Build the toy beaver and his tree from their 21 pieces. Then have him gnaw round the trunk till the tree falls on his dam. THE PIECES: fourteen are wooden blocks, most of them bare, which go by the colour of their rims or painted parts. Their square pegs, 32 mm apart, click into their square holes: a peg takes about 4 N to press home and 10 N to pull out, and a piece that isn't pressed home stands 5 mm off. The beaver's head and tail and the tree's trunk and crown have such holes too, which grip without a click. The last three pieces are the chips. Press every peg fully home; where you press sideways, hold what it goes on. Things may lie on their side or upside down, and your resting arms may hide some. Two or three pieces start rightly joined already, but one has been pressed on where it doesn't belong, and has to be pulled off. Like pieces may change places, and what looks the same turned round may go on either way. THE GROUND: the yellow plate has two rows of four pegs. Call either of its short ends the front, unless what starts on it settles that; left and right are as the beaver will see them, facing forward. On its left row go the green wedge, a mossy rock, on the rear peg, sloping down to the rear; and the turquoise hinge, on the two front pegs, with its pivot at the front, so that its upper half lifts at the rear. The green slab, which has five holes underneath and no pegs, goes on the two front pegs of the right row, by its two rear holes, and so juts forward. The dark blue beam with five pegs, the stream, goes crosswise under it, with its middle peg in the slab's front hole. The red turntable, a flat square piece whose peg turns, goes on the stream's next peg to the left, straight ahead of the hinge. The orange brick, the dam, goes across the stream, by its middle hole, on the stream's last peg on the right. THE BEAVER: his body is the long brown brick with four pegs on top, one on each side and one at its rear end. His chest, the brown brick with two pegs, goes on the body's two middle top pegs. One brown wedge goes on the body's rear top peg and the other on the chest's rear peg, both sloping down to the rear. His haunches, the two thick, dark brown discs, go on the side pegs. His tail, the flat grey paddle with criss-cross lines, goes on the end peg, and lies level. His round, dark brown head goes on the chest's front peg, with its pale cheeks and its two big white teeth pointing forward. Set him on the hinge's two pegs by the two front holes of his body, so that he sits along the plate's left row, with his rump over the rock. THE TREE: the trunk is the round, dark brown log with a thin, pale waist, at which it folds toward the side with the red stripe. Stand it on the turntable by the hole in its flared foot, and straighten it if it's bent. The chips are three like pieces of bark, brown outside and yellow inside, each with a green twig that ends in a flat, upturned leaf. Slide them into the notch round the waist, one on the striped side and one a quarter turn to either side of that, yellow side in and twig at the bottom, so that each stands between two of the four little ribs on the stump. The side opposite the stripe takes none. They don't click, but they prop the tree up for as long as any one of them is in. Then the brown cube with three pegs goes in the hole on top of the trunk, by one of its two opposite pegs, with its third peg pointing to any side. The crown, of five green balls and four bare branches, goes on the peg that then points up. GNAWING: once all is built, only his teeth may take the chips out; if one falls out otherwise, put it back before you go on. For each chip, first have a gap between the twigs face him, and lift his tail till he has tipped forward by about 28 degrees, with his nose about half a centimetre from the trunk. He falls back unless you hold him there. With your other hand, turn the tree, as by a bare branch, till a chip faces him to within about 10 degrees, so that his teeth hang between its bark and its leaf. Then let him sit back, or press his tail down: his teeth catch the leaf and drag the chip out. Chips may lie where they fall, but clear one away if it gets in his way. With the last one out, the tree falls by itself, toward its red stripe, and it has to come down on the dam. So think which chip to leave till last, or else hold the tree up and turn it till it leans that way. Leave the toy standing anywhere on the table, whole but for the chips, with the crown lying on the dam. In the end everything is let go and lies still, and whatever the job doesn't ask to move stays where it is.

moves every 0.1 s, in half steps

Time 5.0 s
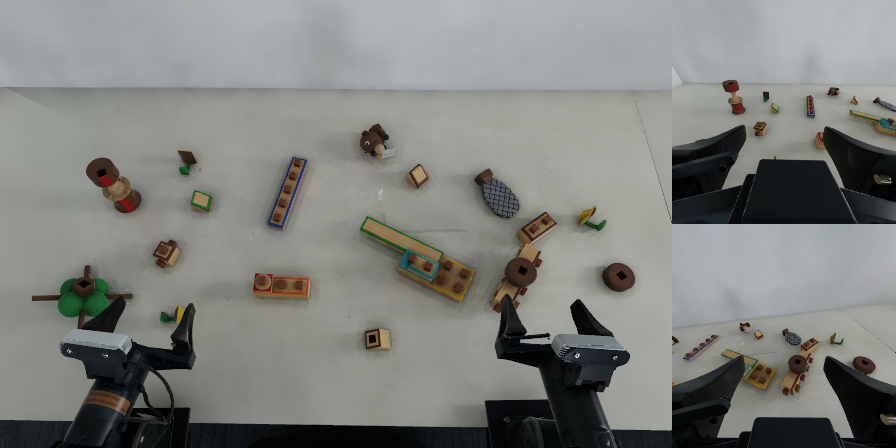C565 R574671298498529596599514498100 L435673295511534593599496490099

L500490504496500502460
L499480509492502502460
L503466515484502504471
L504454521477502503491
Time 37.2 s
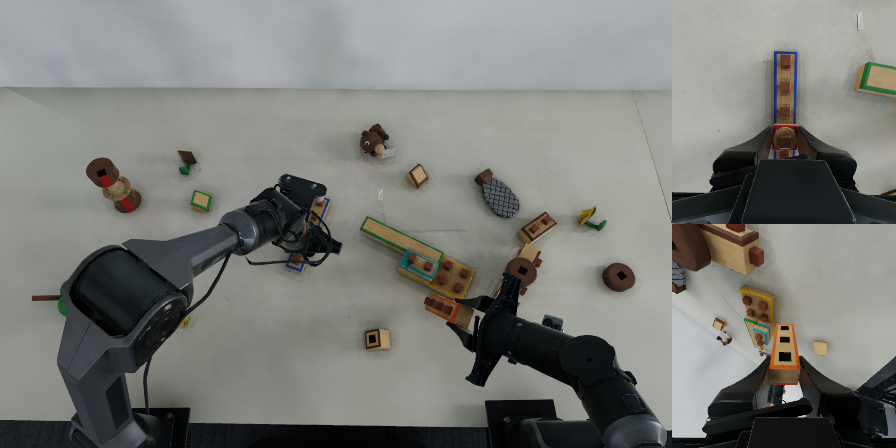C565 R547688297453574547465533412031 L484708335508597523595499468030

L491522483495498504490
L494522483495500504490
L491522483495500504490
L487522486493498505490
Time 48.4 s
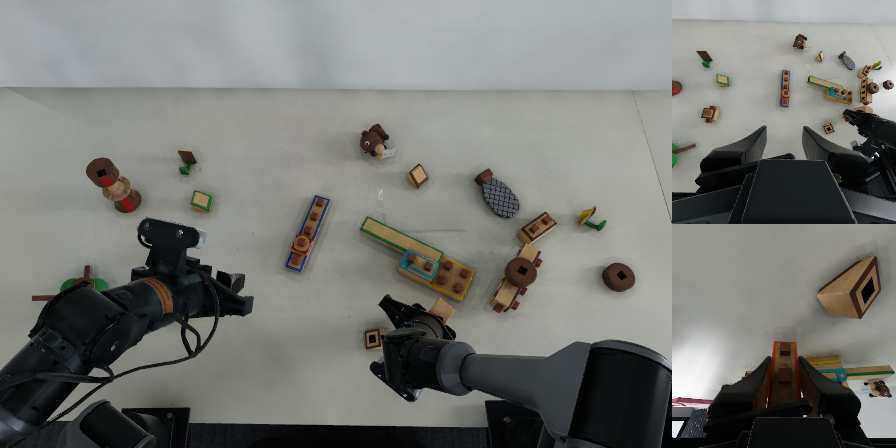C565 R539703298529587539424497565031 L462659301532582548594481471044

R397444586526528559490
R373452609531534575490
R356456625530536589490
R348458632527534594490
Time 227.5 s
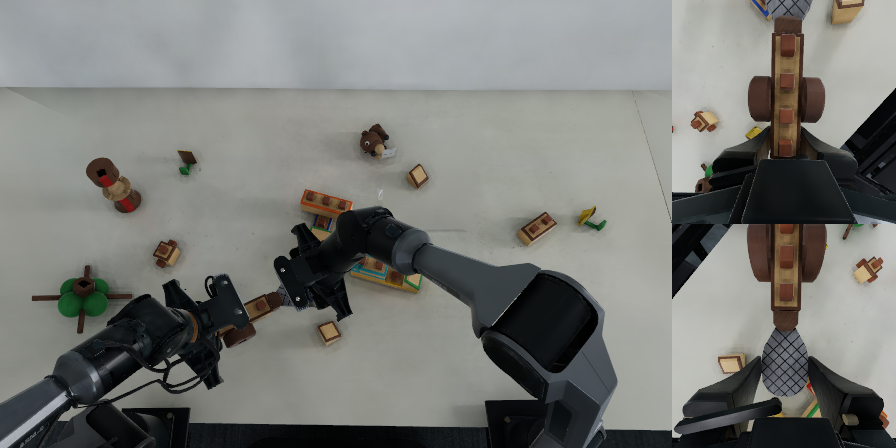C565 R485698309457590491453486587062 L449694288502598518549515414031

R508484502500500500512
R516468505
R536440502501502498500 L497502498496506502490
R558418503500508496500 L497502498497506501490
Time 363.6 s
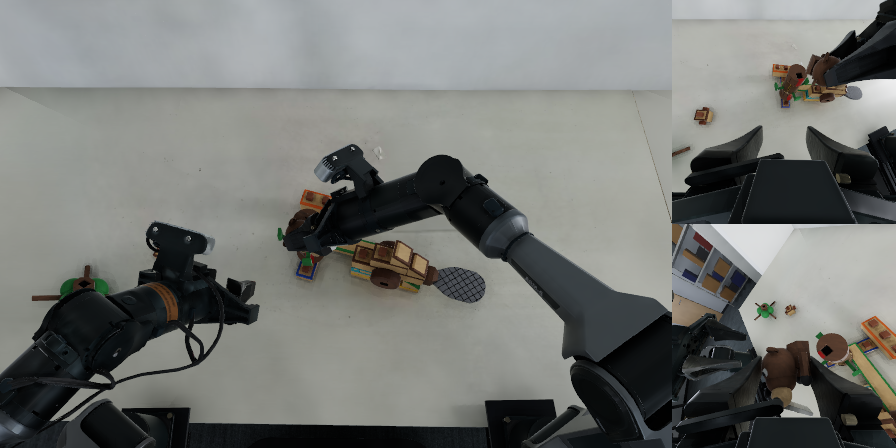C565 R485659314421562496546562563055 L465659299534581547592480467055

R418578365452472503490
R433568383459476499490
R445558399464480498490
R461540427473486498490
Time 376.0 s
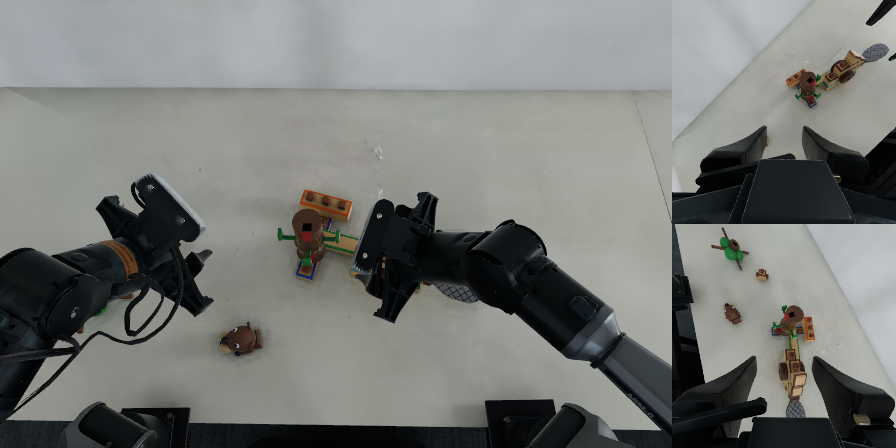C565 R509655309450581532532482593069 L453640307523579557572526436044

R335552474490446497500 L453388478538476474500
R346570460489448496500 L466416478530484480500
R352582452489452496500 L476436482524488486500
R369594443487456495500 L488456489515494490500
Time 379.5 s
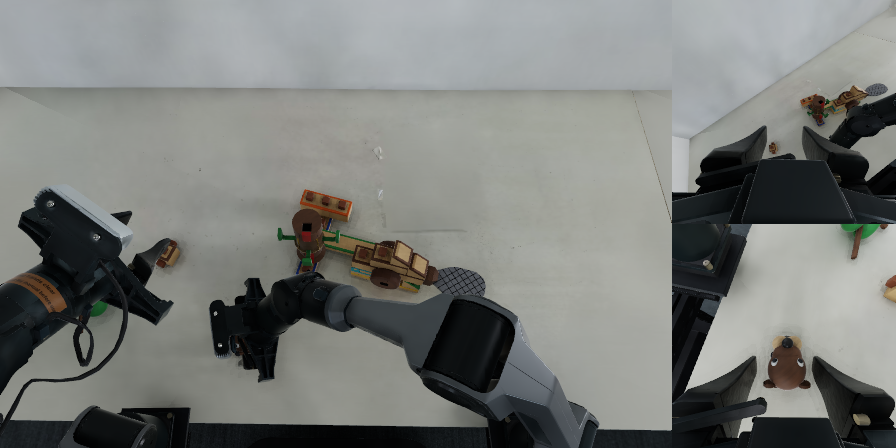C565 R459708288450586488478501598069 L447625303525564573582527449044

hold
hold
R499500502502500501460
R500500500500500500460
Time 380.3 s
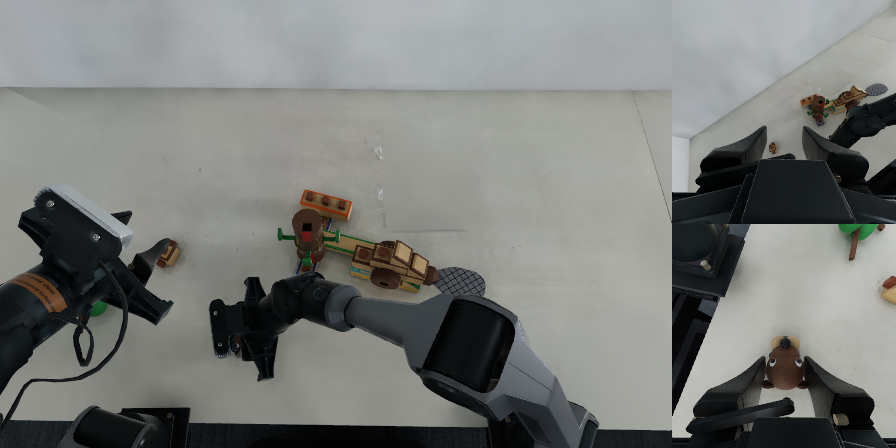C565 R459708289449585489478500598046 L447625303525564573582527449044

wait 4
R500482500
R500464500
R508426509500504500490
R516394521502506501490
R538370543502512501490 L512516500500504500500
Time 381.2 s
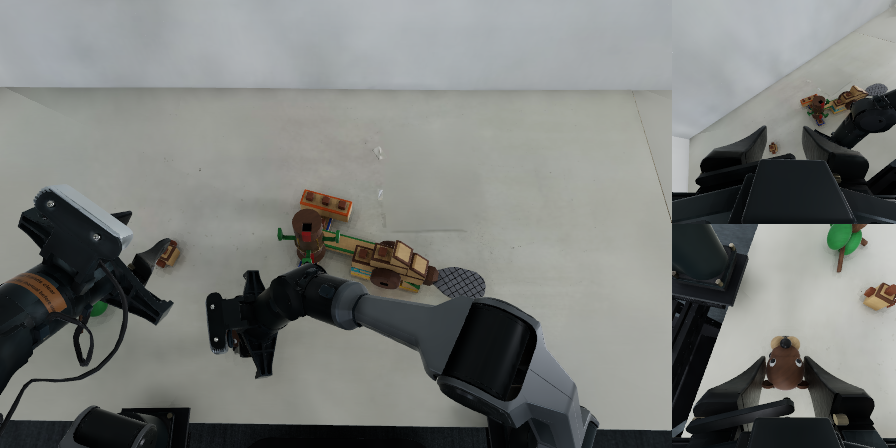C565 R460698290449585491480499598046 L447625303525564573581527449044

R561362567501520498490 L521530500501510498500
R587370585501526498490 L535564499503516499500
R602378591501530498490 L546590496505522499500
R618394588502532497490 L557614485506528497500
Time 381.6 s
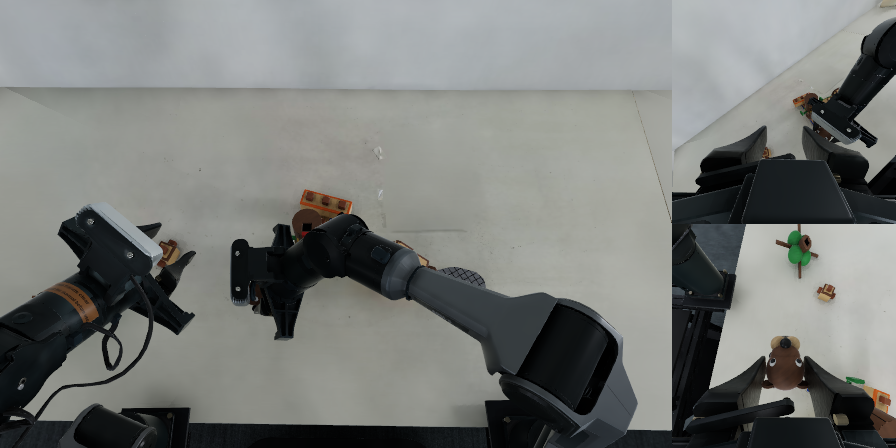C565 R473677303448585499494498600046 L453636303532563571577527441044

R629404584500534496490 L559626478508530498500
R643422576499536495490 L551614472507528495500
R656436566496538495490 L542596471507524495500
R654476557496534495490 L528568475506518497500
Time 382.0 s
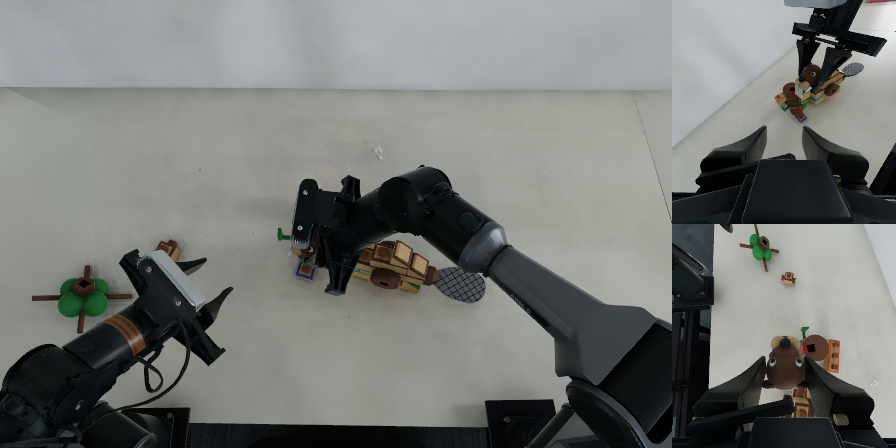C565 R492664315449585508512498599046 L460654299542561567568527432044

R649506549495532497490 L521548480505514496500
R605546535497520498490 L511524488504508498500
R561570522496508500490 L507510492503506499500
R526562515 L503502495
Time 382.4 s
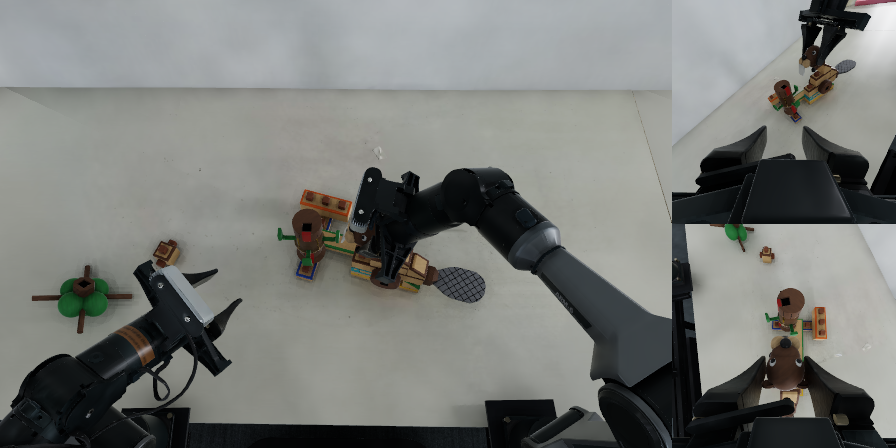C565 R512669321452587513526500597046 L462660297547559566565528429044

R511550513 L502502497
R506530513 L500504496
R506516510 L499504497
R505508507
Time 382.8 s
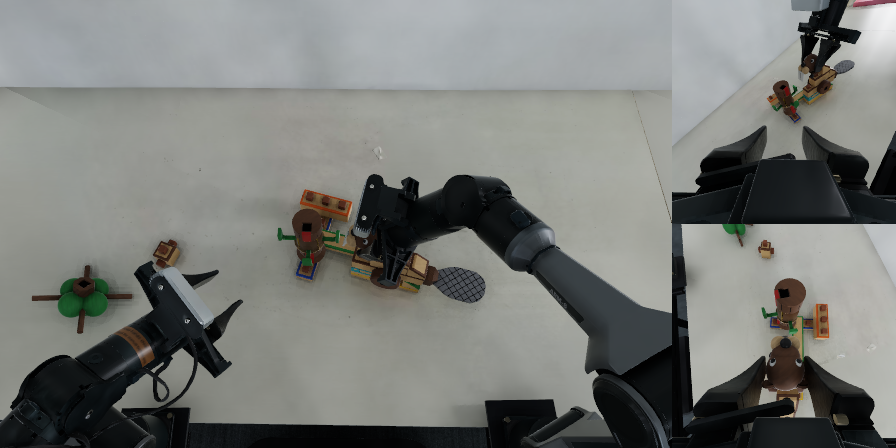C565 R512674322450586513525500597046 L463660297548559566564528428044

R504506505
R504508505
R504508505
R504506505
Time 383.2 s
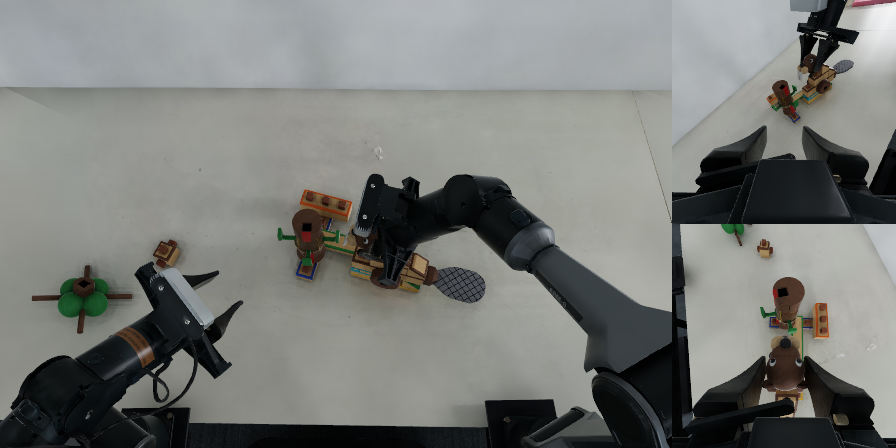C565 R513675322451586513526500597046 L463660297548559565564528428044

R503504502
hold
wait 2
R497486498 L515506497497506501500
R492470493 L528514495496512502500
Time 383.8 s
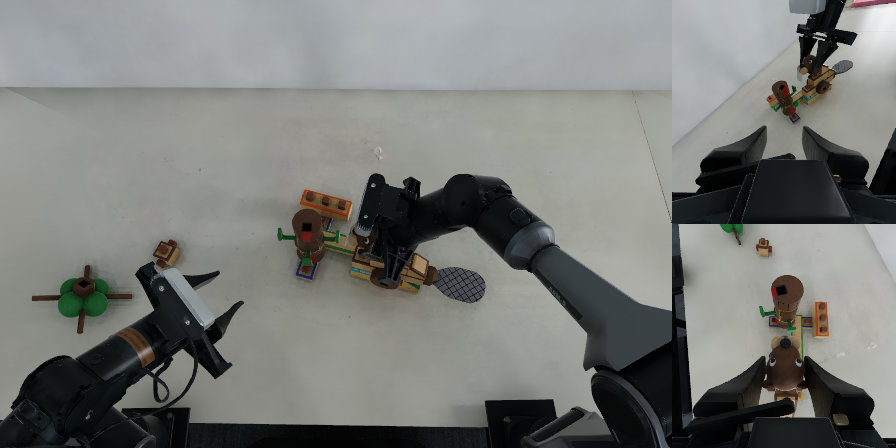C565 R513675323451586513526500596046 L464660296549559565563528427044

R493476496 L552528490493520505500
R497486498 L571542485490528510500
R501500498 L573546482490528510500
R503510499 L568544479491528508500
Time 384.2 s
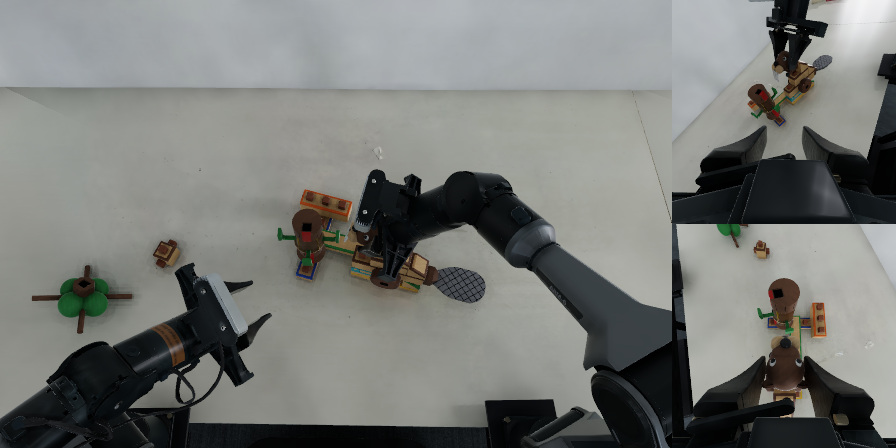C565 R513674323451586513527500596046 L474666294555564554550526417044

R500510496 L552534482492520507500
R501508498 L539528484494516506500
L522518490495508504500
L511508497
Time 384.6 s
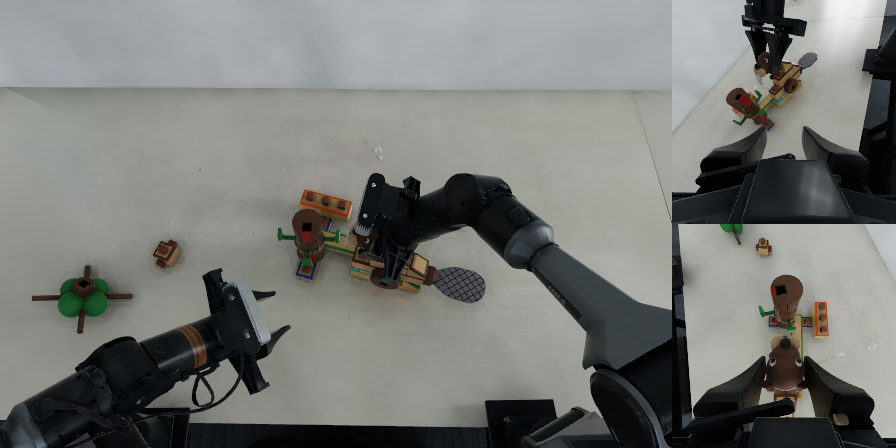C565 R513675323451586513526500597046 L480669292558566547543525413044

L504506500
L503504499
L503504499
L503504499
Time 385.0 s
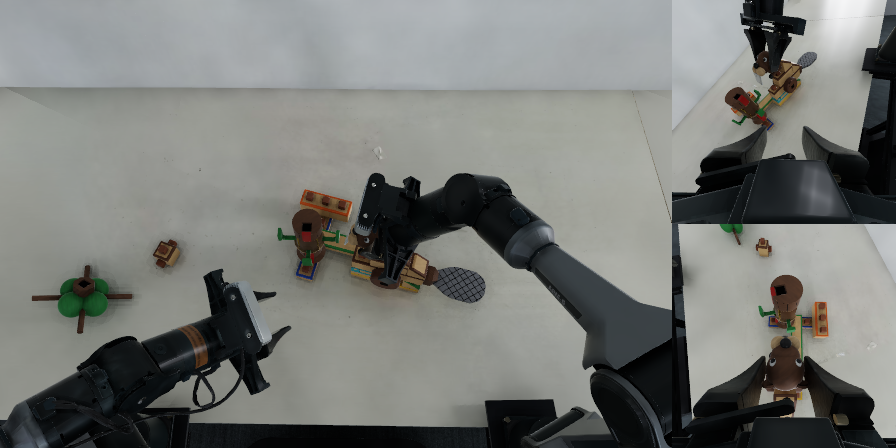C565 R513675323451586513526500597046 L480670291558567547542524413044

hold
hold
hold
hold
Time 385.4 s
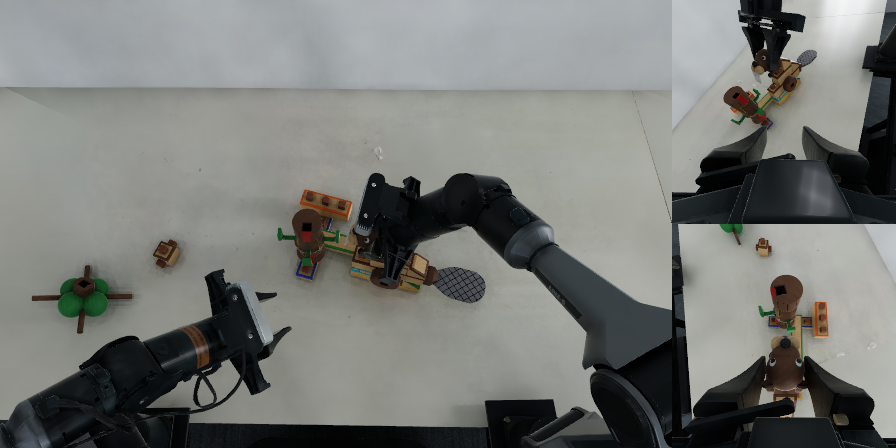C565 R513675323451586513526500597046 L480670291557567547542525413044

hold
R503502499
R504504500
R507504500
R507504500
R504504500
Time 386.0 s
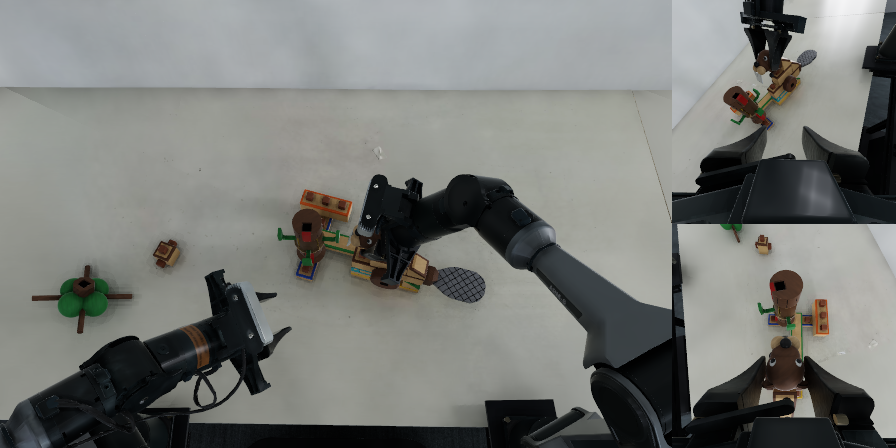C565 R514677323451586513526501597046 L480670291557567547542525413044

R503504499
hold
hold
hold
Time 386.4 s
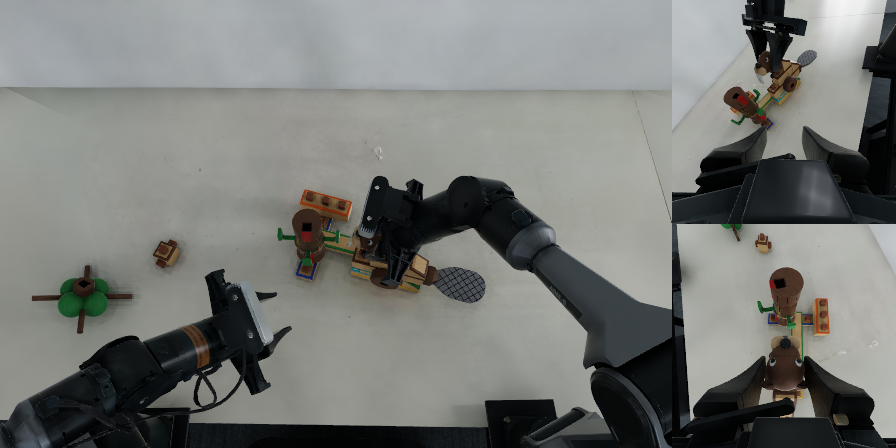C565 R514677323451586513526501597046 L480670291558567547542525413044

hold
R502498501
R502496501
hold
R500498500
R500500500
hold
R500504500
R501506498
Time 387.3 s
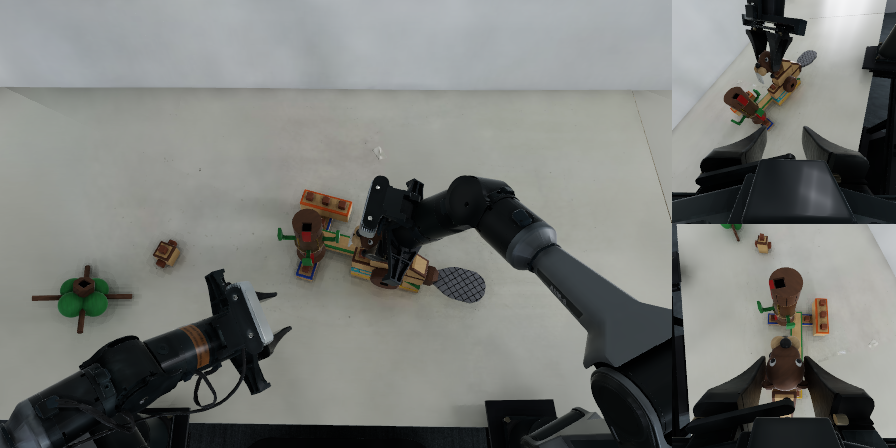C565 R514677323451586513526500597046 L480670291558567547542525413044

R500508500
R500510500
R502512501500502500490
R504514498
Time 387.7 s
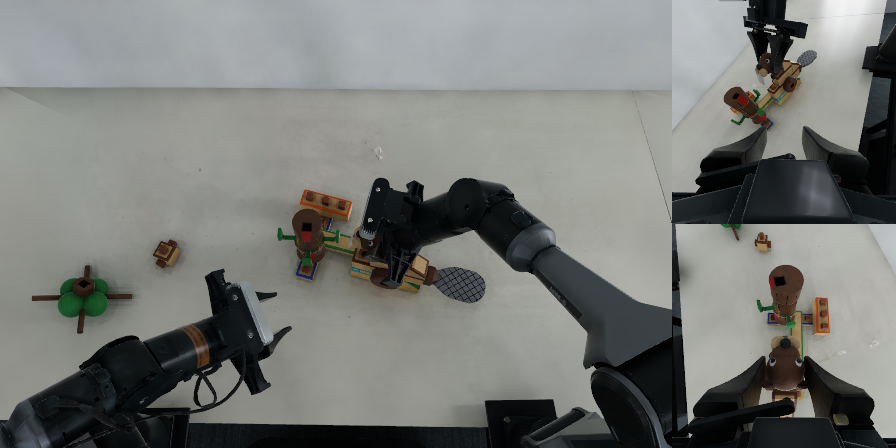C565 R514678323451586513526500597046 L480670291558567547542525413044

R503512499
R503508499
R503506499
R503506499
R503506499
R501506498
R501506498
R503506499
R501504498
R501504498
R501504498
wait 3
R507512492496500495490
R510522487492498493490
R513528485492498493490
R515534481491498492490
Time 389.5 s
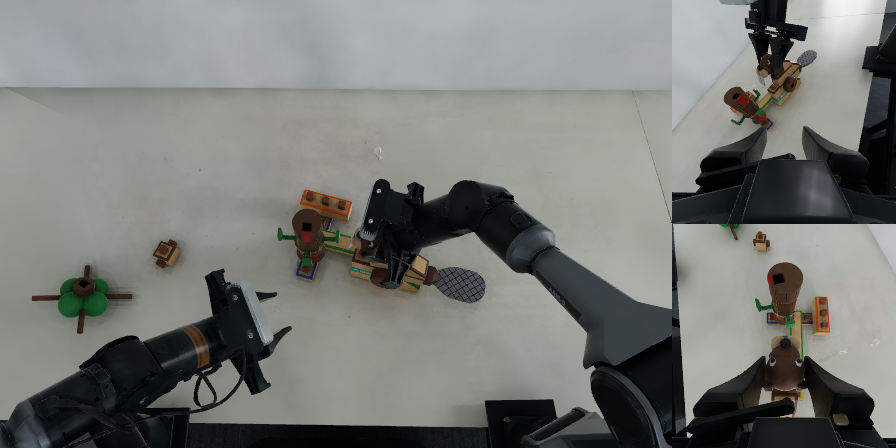C565 R515679323450586514527500596046 L480670291558567547542525413044

R516536479491498492490
R517538478491498492490
R519538479492496491490
R518538480490496490490
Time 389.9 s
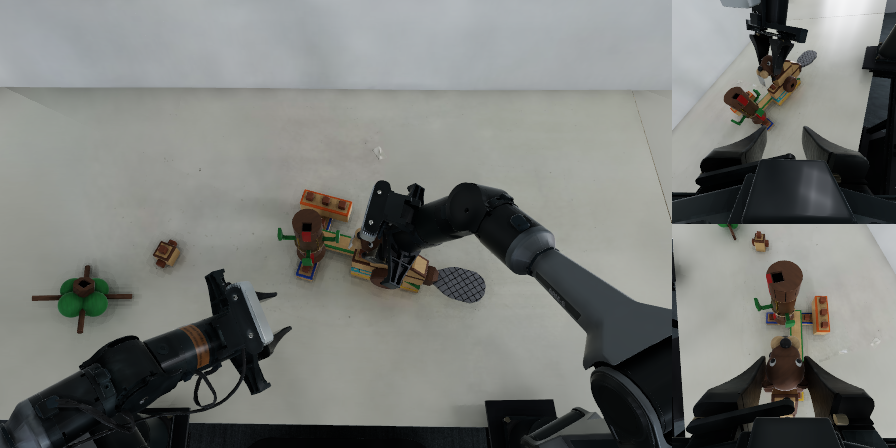C565 R515680323450585514528500596046 L480670291558567547542525413044

R515532481490496490490
R513530482491496492490
R503516490496496495490
R497502498498498499490
R496500500
R496498500500498500490
R496500500
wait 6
R498500499498498499515 L490500517504494500511
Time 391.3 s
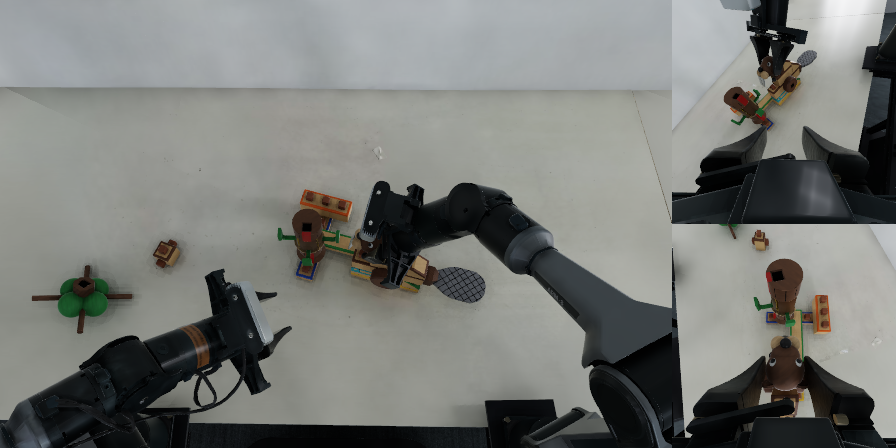C565 R515680323450586514527500596046 L480670291558567547542525413047

R498498499500498500515 L483502534506486501511
R509482501500500500513 L463502564510476503506
R518460501 L446504586514466504500
R537430489504504500500 L415508608517456507500
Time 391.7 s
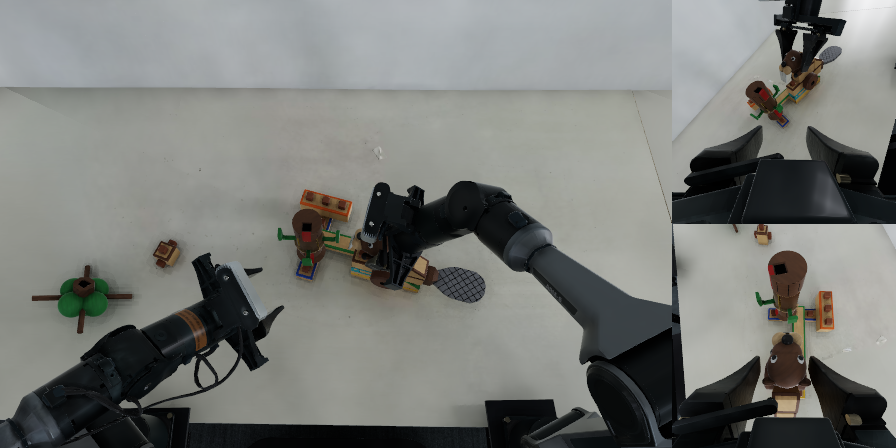C565 R516680322452587511526502597060 L474670302549565558554530421055

R550404481505508499500 L392514620519450511500
R571398453513522494500 L388502622524454502500
R587404430519536488500 L397488619532462493500
R592428424524548491500 L387514587518464497500
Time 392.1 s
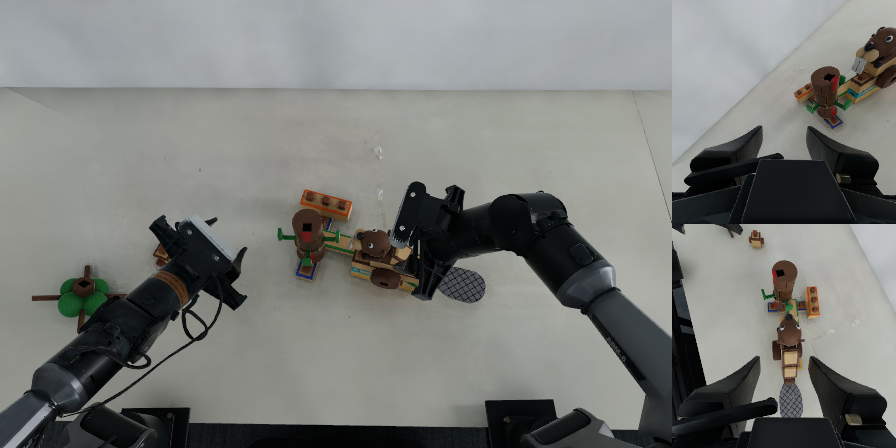C565 R528665314458588523537494593060 L456670323528556578572541444055

R562460448516536496500 L415524548505478499500
R558472455518536501500 L396556523486476504500
R551474463522534506500 L385570512480476498500
R554472466527536509500 L373578508480472491500
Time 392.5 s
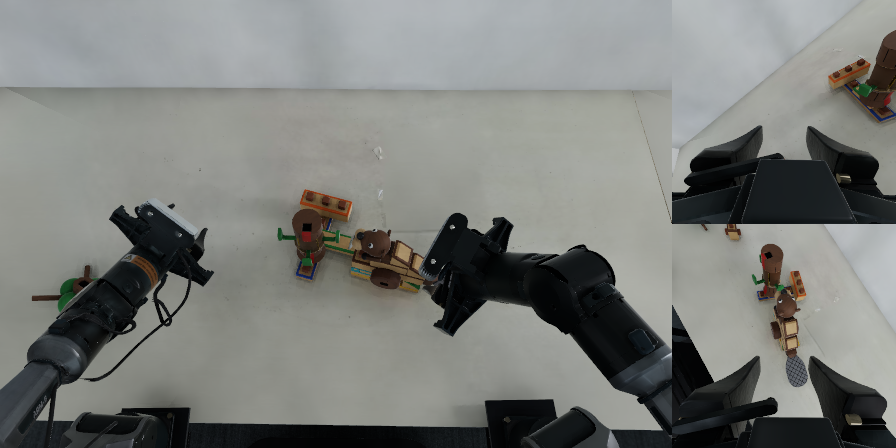C565 R538662305467586538554485583060 L437677330515559579579541454055

R540476479525528510500 L388582486477476480500
R528480488521522512500 L400586470475478472500
R514484496515512511500 L420588451472480461500
R504486500509506508500 L438588439470482455500
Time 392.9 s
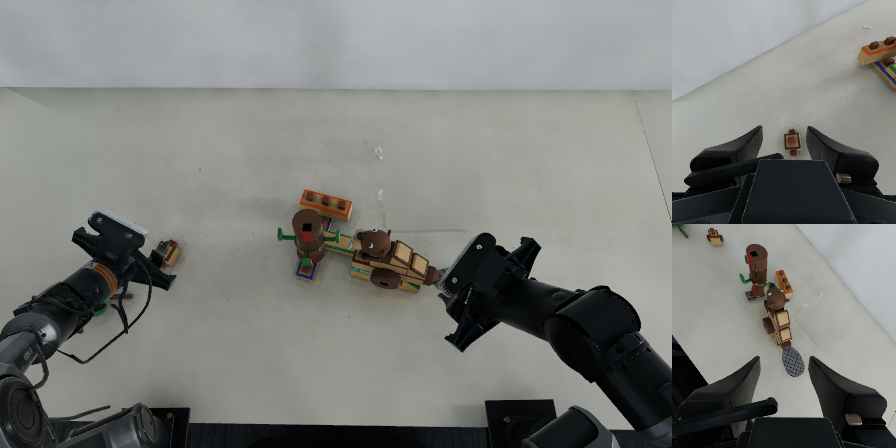C565 R543661302469583547563481575060 L419691327514567572590522462055

R499486502508504507500 L470580448476488458500
R498486503508502507500 L494572462480492463500
R498486503509502505500 L510552483491498476500
R498486503507502504500 L515534497495500488500
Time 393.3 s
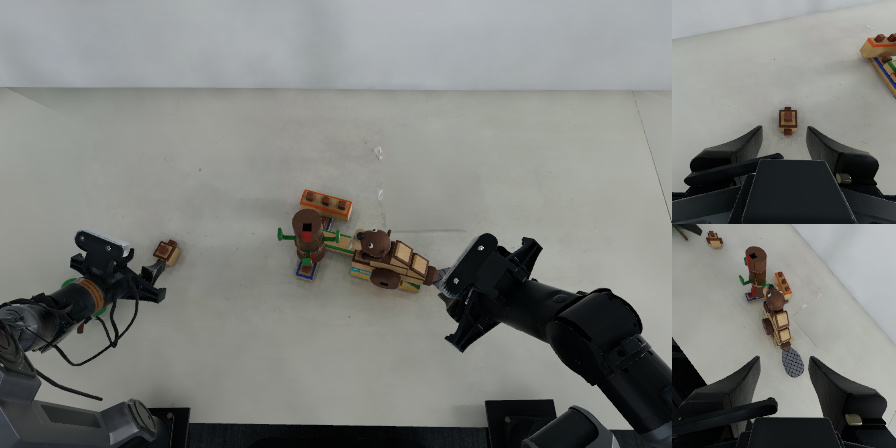C565 R543660302469582548564480575060 L417701322524571566594502465055

R499488502504502505500 L511516502
R499494502 L507508500
R499496502 L505504496
L505502496
